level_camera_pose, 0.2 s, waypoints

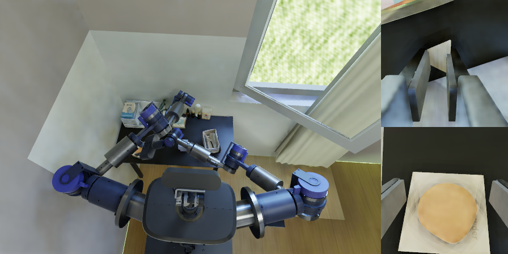R -327 1247 558, -70 69 17, 24 0 97, 65. L -153 1282 817, -30 95 8, -45 -7 -89, 12. Camera 1301, 0 86 50, 100 0 0
R418812389430569517524500597065 L462821454470595508455493411012

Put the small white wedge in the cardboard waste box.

R421807389430570517524500597064 L462819454470595508455493411008
